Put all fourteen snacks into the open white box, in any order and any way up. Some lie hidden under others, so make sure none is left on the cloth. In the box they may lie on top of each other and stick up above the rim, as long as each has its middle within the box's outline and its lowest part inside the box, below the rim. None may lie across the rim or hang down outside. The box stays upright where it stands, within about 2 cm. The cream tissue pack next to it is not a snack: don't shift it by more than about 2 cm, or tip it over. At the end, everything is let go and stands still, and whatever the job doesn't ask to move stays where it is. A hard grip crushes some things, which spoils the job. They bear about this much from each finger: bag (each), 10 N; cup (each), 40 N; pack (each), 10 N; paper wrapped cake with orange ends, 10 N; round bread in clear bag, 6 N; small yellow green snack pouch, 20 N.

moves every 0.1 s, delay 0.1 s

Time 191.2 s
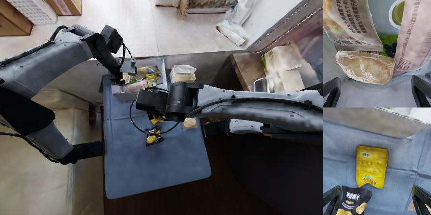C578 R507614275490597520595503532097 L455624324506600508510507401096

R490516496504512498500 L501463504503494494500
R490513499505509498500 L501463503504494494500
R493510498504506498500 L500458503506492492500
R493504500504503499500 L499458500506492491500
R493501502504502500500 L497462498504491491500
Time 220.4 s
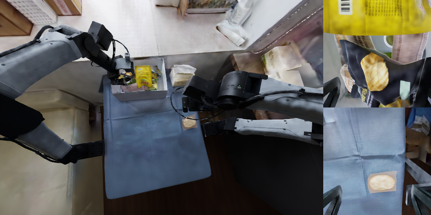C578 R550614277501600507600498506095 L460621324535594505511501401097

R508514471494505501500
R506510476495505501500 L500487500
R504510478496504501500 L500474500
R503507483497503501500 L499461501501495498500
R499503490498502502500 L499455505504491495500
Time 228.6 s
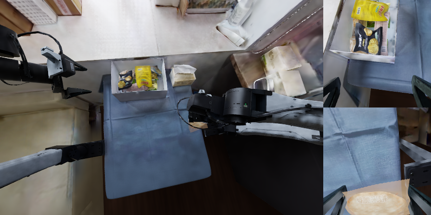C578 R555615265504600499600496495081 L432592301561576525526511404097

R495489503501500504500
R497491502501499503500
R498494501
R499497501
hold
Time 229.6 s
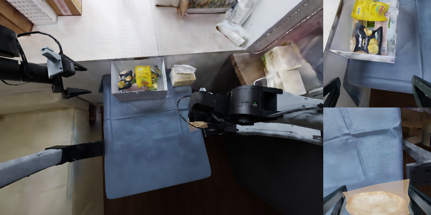C578 R552611266499600500600501497081 L432592301560576525526511404097

R474494529502496501500
R474494530502495501500
R473494531502494502500
R473494532503493502500
R472493533503492503500
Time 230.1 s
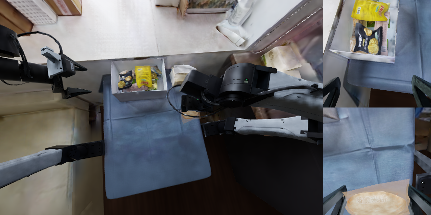C578 R542607277495600502600505500081 L432592301560576525526511404097

R480497523503494502500
R480498523503494502500
R477497526503494502500
R471495533503493503500
R480499524502495501500
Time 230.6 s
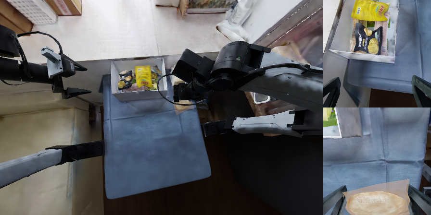C578 R532602288489599505599510508081 L432592301560576525526511404097

R480499523503494501500
R476497526503494502500
R472496532503493503500
R482501523502495501500
R482501522502494501500
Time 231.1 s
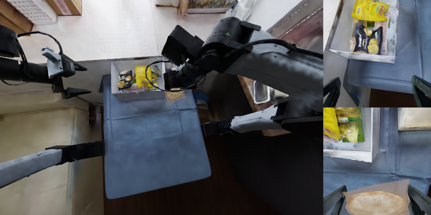C578 R522598299483598509598515516081 L432592301560576525526511404097

R477499525502494502500
R472497531503493503500
R482503521501495501500
R481504521501495501500
R476503524502494502500
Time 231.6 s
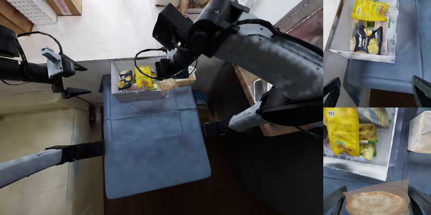C578 R513595308478597513596518523081 L432592301560576525526511404097

R470503531503494504500
R481508521501495502500
R481512522502495502500
R475512526503495504500
R469513532505494505500
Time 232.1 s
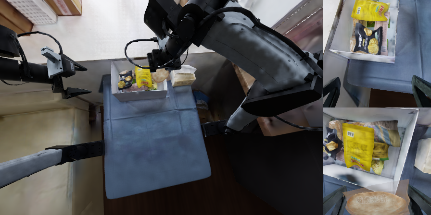C578 R504593318472594517593522530081 L432592301560576525526511404097

R472527530503495503500
R476537526501495501500
R483536518500495499500
R490539511498496497500
R494540507497497497500
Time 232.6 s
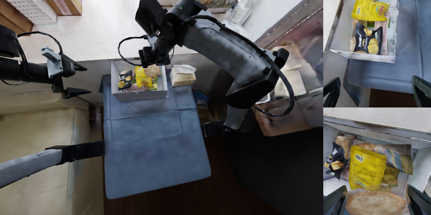C578 R494601328467592520590524537081 L432592301560576525526511404097

R497539504497498497500
R501543501495499495500
R503539499495500495500
R503531499496500496500
R504525499496500497500
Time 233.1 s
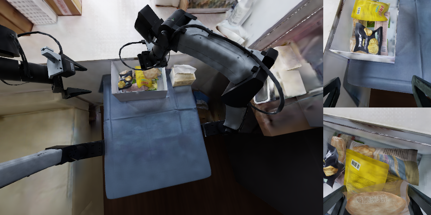C578 R492608330467592520589524539081 L432592301560576525526511404097

R503522499496500497500
R503520499496500497516
R503519500496500497516
R503519500497500497508
R502515499498500498500
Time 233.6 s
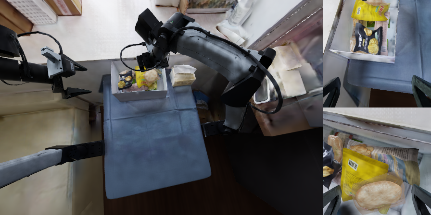C578 R493611329468593519589523539096 L432592301560576525526511404097

R501508499
hold
hold
hold
R499486500
R500474500
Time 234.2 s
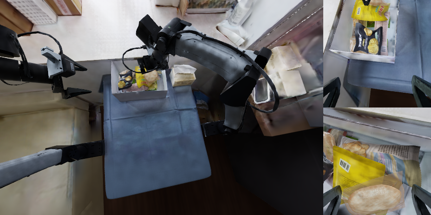C578 R493614329470594517590522538097 L432592301560576525526511404097

R500457500505494502500
R500445501511487505500
R505456499511487505500
R508462497510489505500
R511466496508492505500
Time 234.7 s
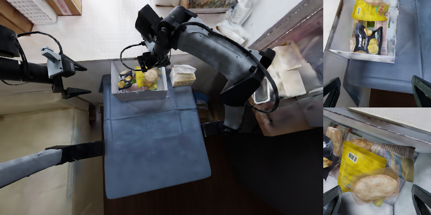C578 R495607328469594517586520548097 L432592301560576525526511404097

R511473495507494504500
R511479495505495503500
R510480495505496503500
R509479495505496504500
R507477497505497504500
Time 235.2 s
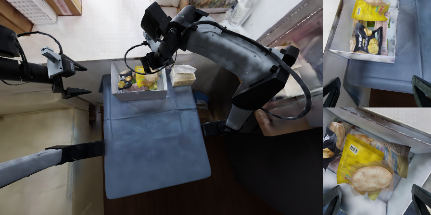C578 R498605327467592519582518555097 L432592301560576525526511404097

R505477498504498504500
R503478499503499504500
R503479499503500504500
R502479499503500504500
R502479499503500504500
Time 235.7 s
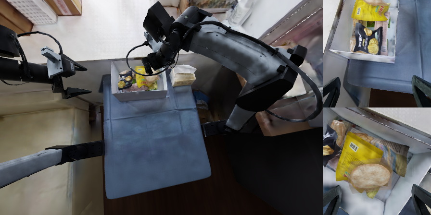C578 R499604326466592519580518557097 L432592301560576525526511404097

R501481499503500503500
R501488500
R500496500
hold
hold
